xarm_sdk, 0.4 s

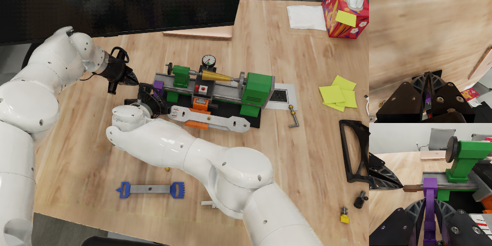R 546 146 73, 80 -7 -60, -8 -100 1, 16. L 601 223 78, 24 -49 -83, 94 -9 33, 0. Camera 81 -15 802, 47 6 -88, 13 -99 0
right.set_servo_cartesian([545.6, 146.5, 73.3, 179.5, -53.0, -4.2])
right.set_gripper_position(170)
left.set_servo_cartesian([601.3, 223.1, 78.0, 158.5, 26.3, 74.8])
left.set_gripper_position(0)

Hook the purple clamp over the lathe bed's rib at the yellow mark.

right.set_servo_cartesian([545.4, 146.4, 73.4, 179.5, -53.0, -4.3])
right.set_gripper_position(0)
left.set_servo_cartesian([600.4, 229.1, 76.1, 158.7, 26.0, 75.2])
